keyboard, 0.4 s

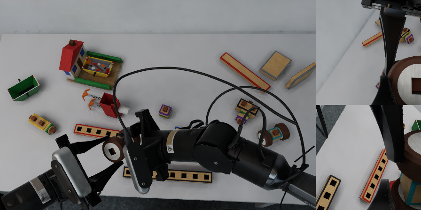R -94 578 171, -75 63 20, -26 -56 79, 50. L -127 553 150, 74 34 58, 41 46 -79, 51. Camera 849, -5 91 41, 100 6 0

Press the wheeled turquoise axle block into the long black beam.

R> a2 f1 w1 x50 L> d1 f1 s1 x42
